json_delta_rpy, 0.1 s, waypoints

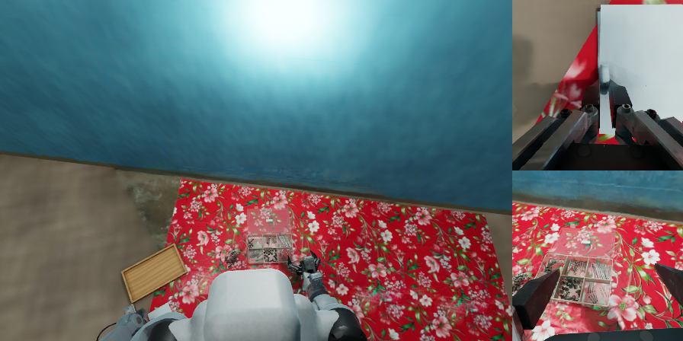R 310 -207 253, 81 14 -57, 16 -99 -1, 101. L 52 481 14, 0 0 -100, 46 -89 0, 9. Camera 12 -6 1563, 48 -2 -87, -5 -100 0

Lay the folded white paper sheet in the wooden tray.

{"left": {"position": {"x": -0.1, "y": 0.0, "z": 0.4}, "rotation": {"roll": -0.2, "pitch": 0.0, "yaw": 0.1}, "grip": 0.00}}
